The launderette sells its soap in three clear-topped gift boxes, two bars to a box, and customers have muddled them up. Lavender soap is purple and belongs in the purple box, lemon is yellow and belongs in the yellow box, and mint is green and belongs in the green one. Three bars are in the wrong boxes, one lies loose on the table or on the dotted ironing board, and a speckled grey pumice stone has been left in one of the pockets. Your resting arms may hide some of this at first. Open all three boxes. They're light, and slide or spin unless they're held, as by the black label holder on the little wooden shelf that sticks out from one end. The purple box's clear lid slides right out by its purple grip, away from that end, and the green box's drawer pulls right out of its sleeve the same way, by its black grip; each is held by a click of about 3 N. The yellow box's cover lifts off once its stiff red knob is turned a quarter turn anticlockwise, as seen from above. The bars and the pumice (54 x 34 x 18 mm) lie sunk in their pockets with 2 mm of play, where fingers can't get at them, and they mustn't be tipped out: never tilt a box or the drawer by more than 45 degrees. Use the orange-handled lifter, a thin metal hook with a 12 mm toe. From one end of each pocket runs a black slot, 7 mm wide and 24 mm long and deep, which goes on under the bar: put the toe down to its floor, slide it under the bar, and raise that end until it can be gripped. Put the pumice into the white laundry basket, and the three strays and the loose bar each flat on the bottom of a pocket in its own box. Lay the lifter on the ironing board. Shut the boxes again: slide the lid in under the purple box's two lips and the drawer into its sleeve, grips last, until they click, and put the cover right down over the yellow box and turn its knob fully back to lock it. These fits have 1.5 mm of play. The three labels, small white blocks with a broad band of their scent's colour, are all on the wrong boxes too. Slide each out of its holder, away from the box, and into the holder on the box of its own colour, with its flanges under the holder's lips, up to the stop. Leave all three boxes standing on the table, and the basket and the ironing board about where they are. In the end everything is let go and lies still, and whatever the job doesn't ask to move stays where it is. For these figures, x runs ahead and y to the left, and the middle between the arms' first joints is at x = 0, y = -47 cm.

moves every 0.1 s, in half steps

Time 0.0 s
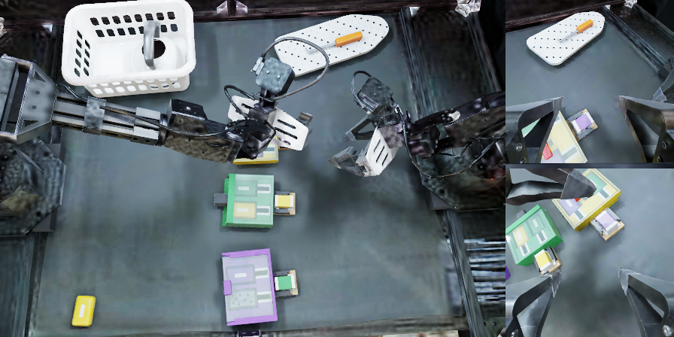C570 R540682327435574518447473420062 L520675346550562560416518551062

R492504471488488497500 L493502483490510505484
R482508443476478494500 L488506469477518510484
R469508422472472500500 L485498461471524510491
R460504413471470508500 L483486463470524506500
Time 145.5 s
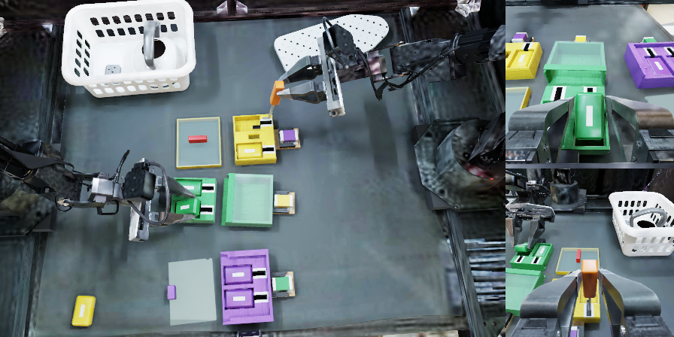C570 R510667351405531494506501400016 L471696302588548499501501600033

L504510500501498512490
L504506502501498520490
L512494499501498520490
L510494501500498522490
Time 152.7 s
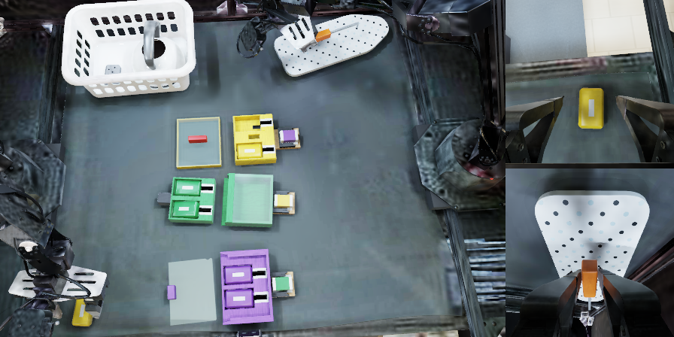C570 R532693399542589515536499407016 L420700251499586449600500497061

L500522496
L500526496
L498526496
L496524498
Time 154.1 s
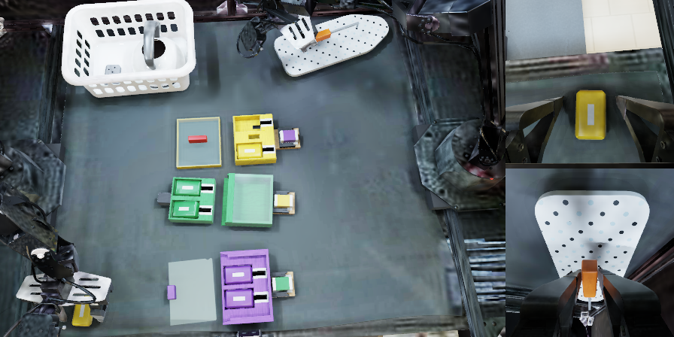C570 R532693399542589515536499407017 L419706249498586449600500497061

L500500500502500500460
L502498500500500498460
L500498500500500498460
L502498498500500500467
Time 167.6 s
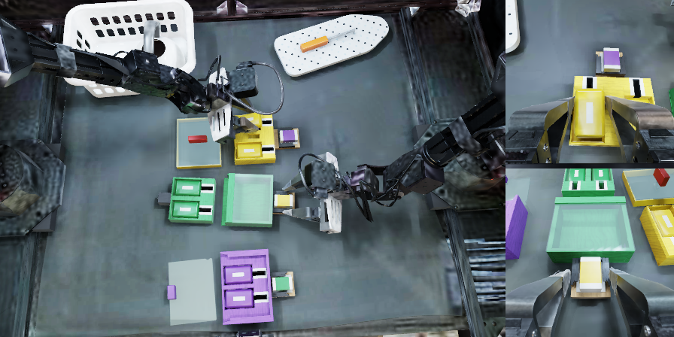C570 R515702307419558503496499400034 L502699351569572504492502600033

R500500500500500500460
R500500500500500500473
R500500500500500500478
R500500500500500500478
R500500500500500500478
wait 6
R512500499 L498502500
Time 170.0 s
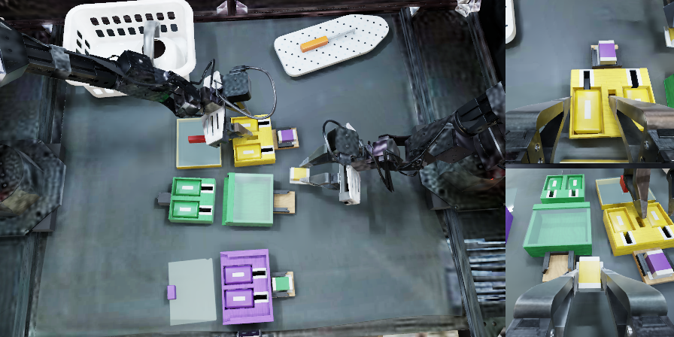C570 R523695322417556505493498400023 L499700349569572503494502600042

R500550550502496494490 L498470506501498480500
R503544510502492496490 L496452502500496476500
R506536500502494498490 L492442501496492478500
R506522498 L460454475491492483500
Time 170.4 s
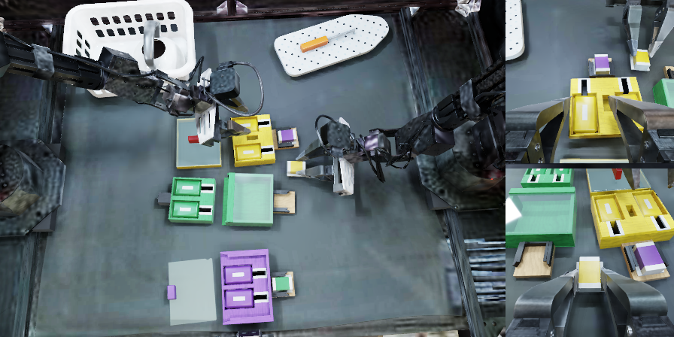C570 R522702325418557503496500400023 L497693348577563504493502600042

R506512498 L428474447487494489500
R506506500 L409490423487496491500
R506504500 L406498413488498493500
R506504500 L404502407492500493500
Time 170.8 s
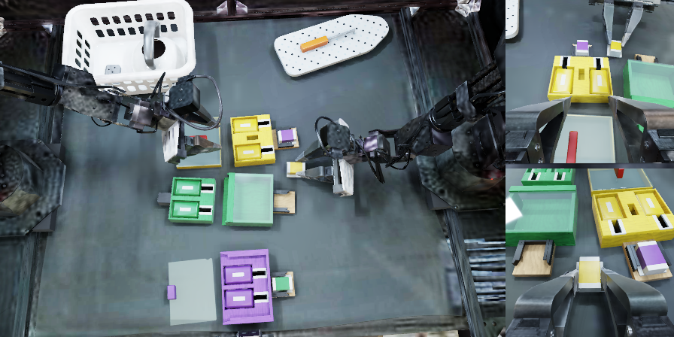C570 R522702325418557503496500400023 L481691336580560502491508599042

R506504500 L402504411494502494500
R506504500 L402506411498504494500
R506504500 L400508413502506496500
R506504500 L400510413508512497500
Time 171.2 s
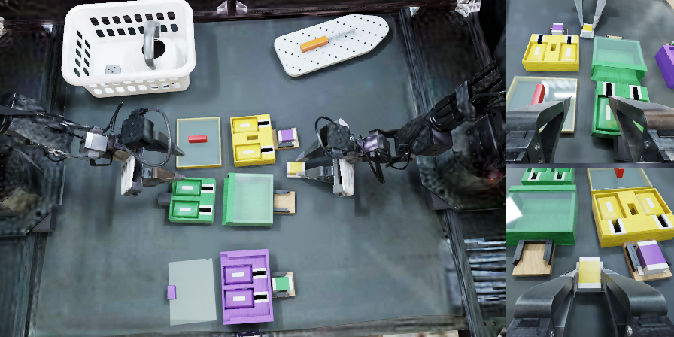C570 R523703325418557503496500400023 L464691320582557500496507600042

R504502500 L400514415510518497500
L430536437508512499500
L461556461504506502500
L483546485
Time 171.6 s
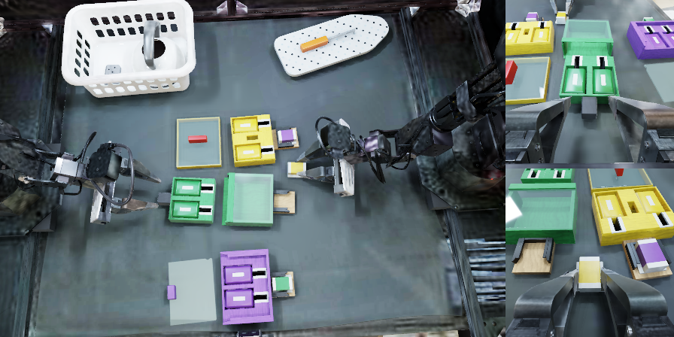C570 R523703325418557503496500400023 L453695308583555495503503600042

L490528497
L492516501
L494514502
L494514502
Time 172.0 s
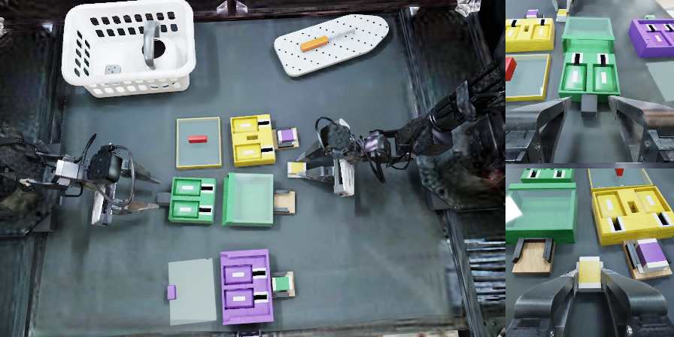C570 R523703325418558503496500400023 L453696308583555496502503600042

L494514502
L494510500
L498506500
L498504500
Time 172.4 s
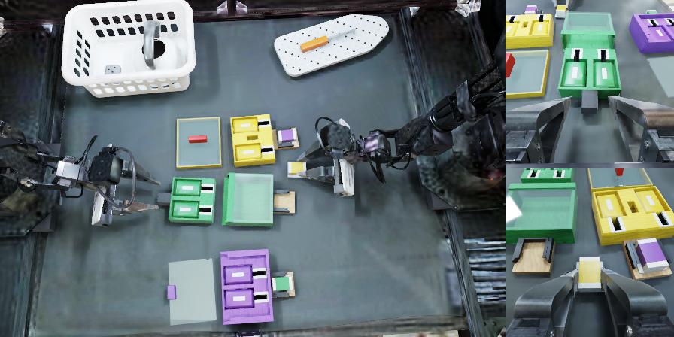C570 R523703325418558503496500400023 L453698308582556496503503600042

hold
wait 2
R500500500500500500514
R500500500500500500512
R500500500500500500509
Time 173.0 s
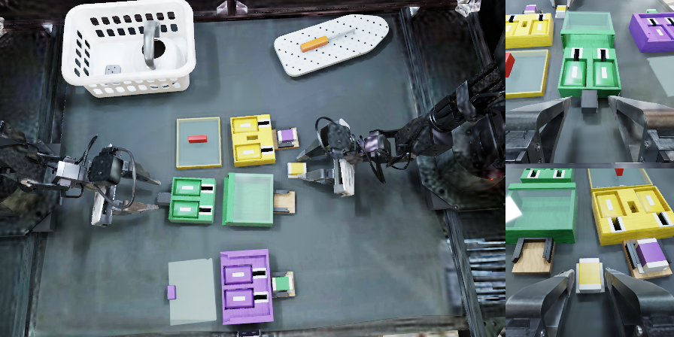C570 R523703325418558503496500400033 L453698308582557496503503600042

hold
hold
hold
R504464494
R509430493
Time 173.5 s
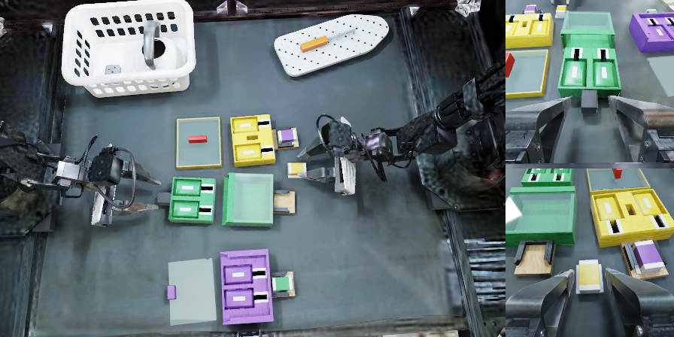C570 R523701325418558503496499400033 L453698308582557496503503600042

R495434458500498504529
R482454421497496510529
R467488401497494508516
R457508405499498508500
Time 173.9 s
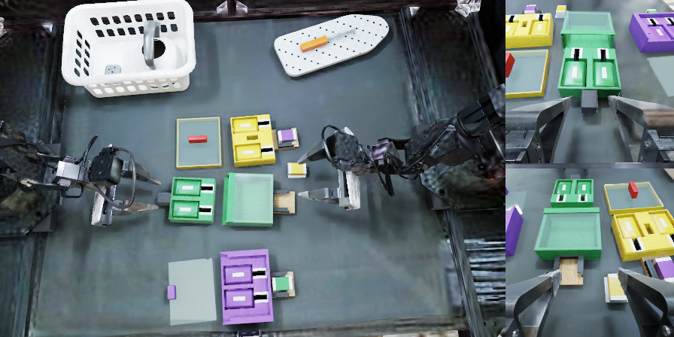C570 R521693314416555502497499400061 L453698308582557496503502600042

R462536437
R469550462
R481536485
R487514489
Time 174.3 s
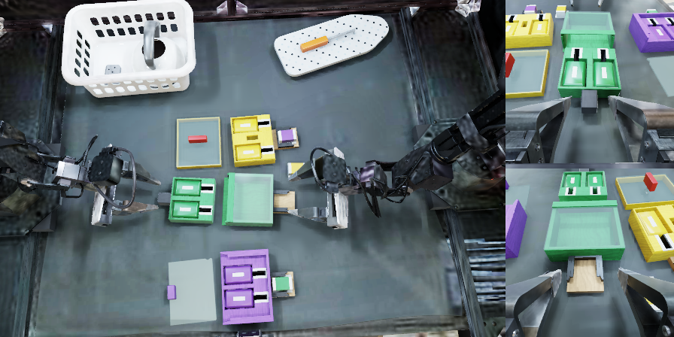C570 R517700309416554503495499400061 L453698308582557496503502600042

R493502489
R493500489
R493498489
R493500489
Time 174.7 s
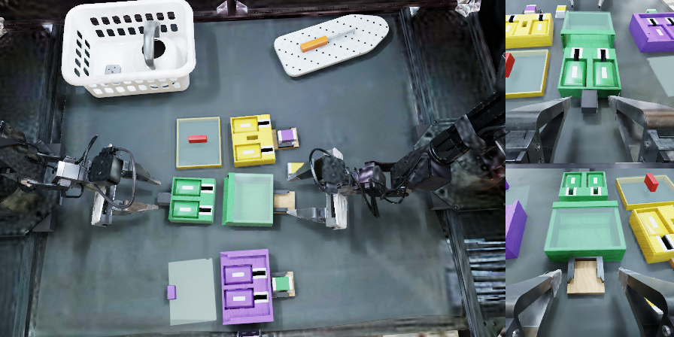C570 R517700308416554503496499400061 L453698308582557496503502600042

R497500492
R498500494
R498498496
hold
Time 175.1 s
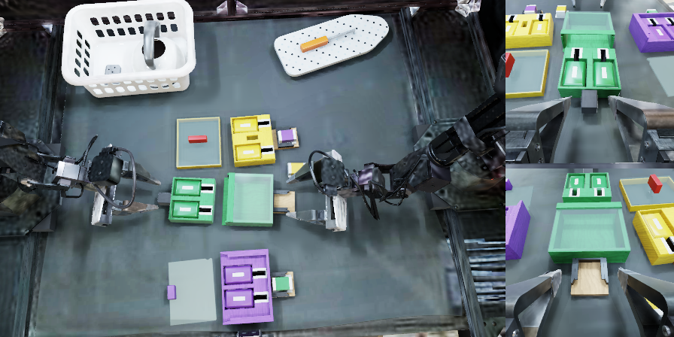C570 R516700307415553502497499400061 L453698308582557496503502600042

hold
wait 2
R494512500 L506514498
R490526501 L510526499
R486530501 L514528499
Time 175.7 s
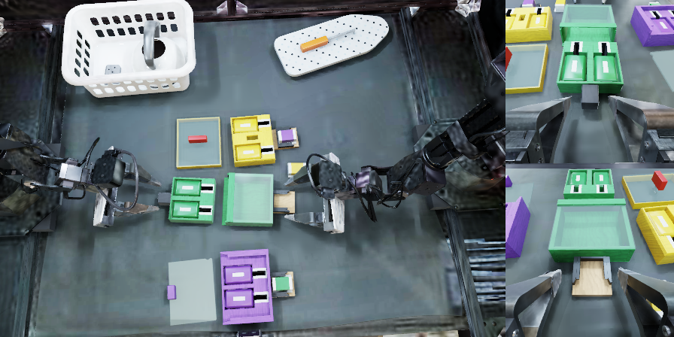C570 R516702306416554502497499400061 L452702309581558496503502600042

R486526505 L518524499
R489516507 L518512499
R493508510 L514500499
R497502510 L512496501
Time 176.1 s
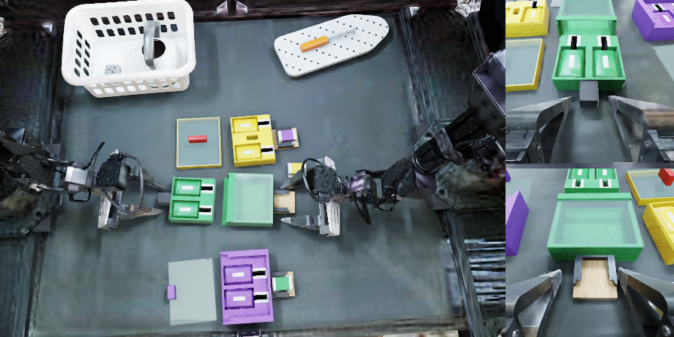C570 R514705306415553501498499400061 L453704308581558496504502600042

R497500510 L512494501
R497500510 L510496501
R499500510 L510494501
R499500508 L508494503
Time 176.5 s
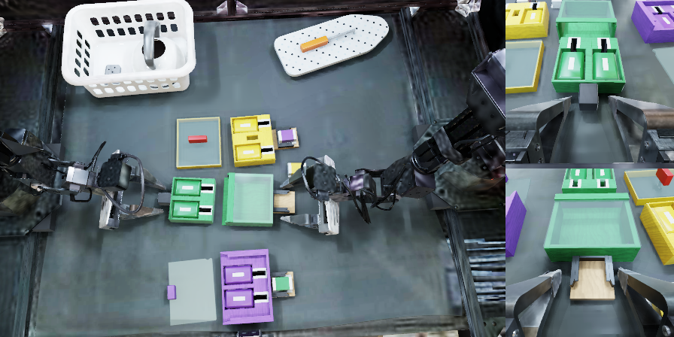C570 R514705307415553502497499400061 L454704308582557496504502600042

L504498500
L504498502
hold
R500500502500500500460 L502500502500500500460
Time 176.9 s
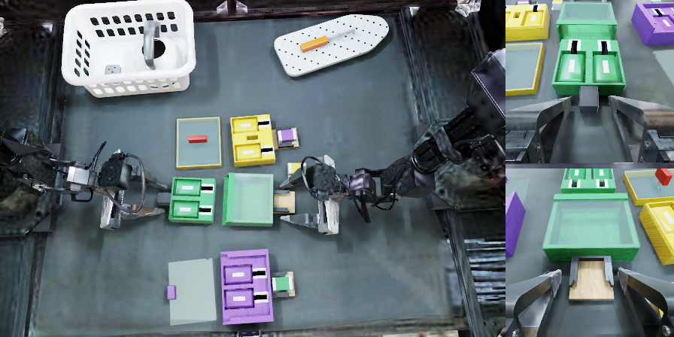C570 R514705307415553502497499400055 L455704308582557496504502600035

R500500502500500498460 L498500500500500500460
R500498500500502500460 L500500502500500500473
R500498498500500500460 L500500500500500500479
R502500500500500500460 L500500500500500500479
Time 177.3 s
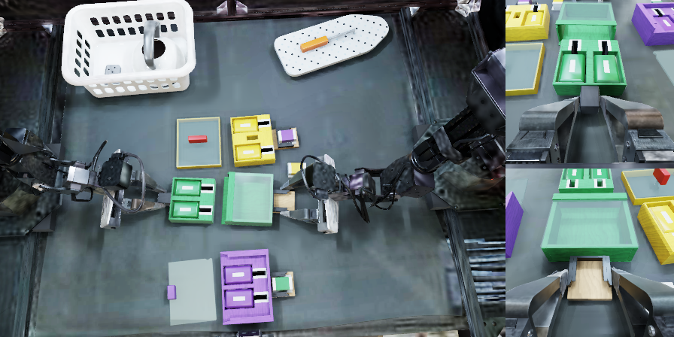C570 R514705307416554503496499400046 L455704308582557496504502600021

R502500498500500500460 L500500500500500500479
hold
hold
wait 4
L504488500500498500490
